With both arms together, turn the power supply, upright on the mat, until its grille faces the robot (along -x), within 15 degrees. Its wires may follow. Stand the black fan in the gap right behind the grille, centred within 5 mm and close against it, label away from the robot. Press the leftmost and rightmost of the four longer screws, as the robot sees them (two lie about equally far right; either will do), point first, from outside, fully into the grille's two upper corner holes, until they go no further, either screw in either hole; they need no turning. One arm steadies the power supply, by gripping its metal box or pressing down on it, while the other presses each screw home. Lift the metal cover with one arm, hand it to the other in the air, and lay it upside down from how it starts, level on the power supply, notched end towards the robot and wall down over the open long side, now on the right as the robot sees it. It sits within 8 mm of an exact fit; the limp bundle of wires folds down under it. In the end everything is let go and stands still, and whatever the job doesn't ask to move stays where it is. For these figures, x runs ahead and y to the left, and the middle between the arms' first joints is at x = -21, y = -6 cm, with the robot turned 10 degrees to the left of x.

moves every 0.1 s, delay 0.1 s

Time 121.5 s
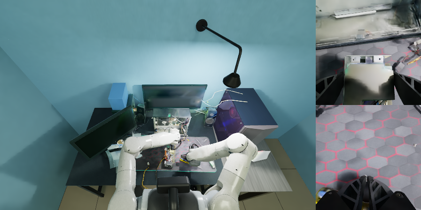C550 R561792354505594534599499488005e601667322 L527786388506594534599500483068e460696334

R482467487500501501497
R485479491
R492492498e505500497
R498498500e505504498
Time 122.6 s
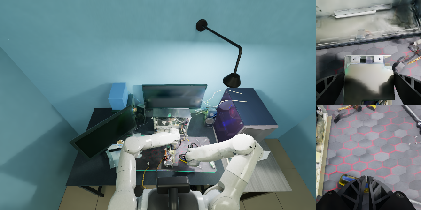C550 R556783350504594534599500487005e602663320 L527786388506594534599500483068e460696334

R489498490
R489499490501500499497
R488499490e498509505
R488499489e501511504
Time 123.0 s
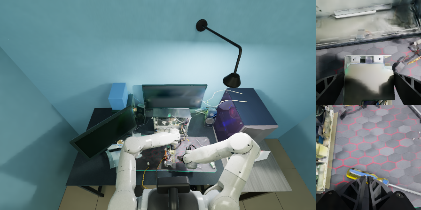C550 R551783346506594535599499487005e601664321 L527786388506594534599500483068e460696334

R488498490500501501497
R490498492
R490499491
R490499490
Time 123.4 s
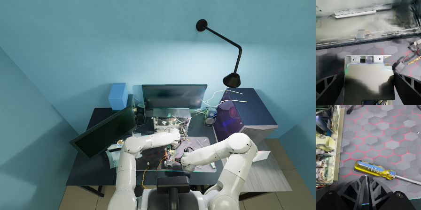C550 R547782343505594535599500486005e600666323 L527786388506594534599500483068e460696334

R489498489500501500497
R489498490e496509505
R488498490e496510505
R488499489
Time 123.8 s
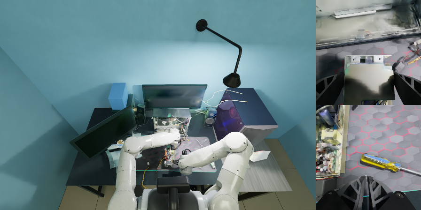C550 R543781339506594535599500485005e597668325 L527786388506594534599500483068e460696334

R488499490
R491499491
R490499492501501500497
R489499491
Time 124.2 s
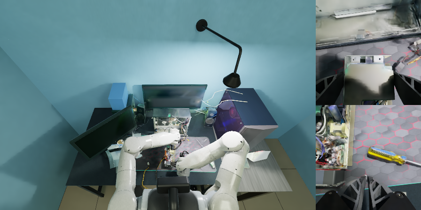C550 R538781336506593535599500484005e594670327 L527786388506594534599500483068e460696334

R488499490
R489499491
R490500492
R491500493501500500497
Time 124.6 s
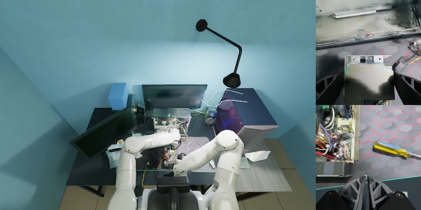C550 R534780333506593536599500484005e589671330 L527786388506594534599500483068e460696334

R492500494
R493500494
R495500496
R495501499501501499497
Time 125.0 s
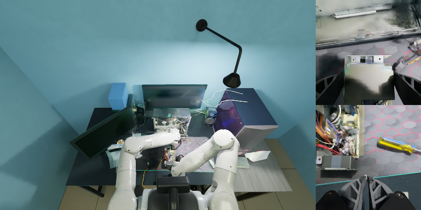C550 R531780331505593536599500484005e585673332 L527786388506594534599500483068e460696334

R495502500e494508503
R494502501e495508503
R495503501501500500497
R495502501
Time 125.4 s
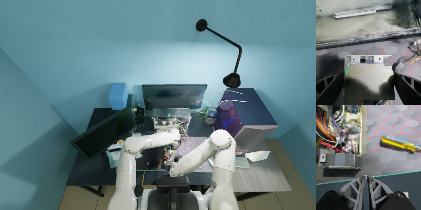C550 R529781331506593537599500484005e583675333 L527786388506594534599500483068e460696334

R496502501
R496502501501501500497
R497502501
R497501501
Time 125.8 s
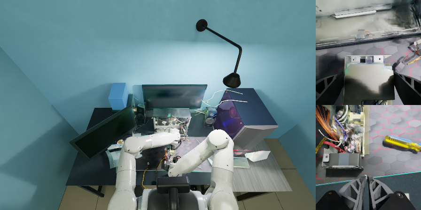C550 R527782330506592538599500484005e581676333 L527786388506594534599500483068e460696334

R497501502502500500497
R497501501
R499502500
R499501501
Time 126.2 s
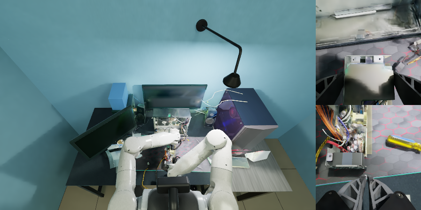C550 R526782331506592540599500484005e579676334 L527786388506594534599500483068e460696334

R498501501
R498501501
R498501501501501499497
R498501501
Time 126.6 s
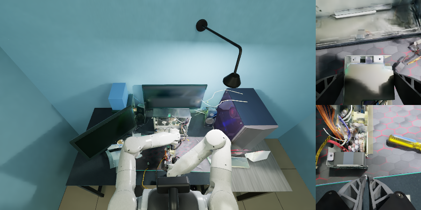C550 R525782331507591540599500484005e578677334 L527786388506594534599500483068e460696334

R497502501
R498501501
R498501501
hold
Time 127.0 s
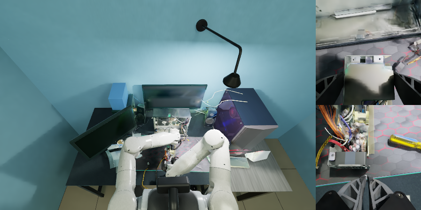C550 R524783331507591540599500484005e576677335 L527786388506594534599500483068e460696334

hold
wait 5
R500500503
R501500506
R501500507
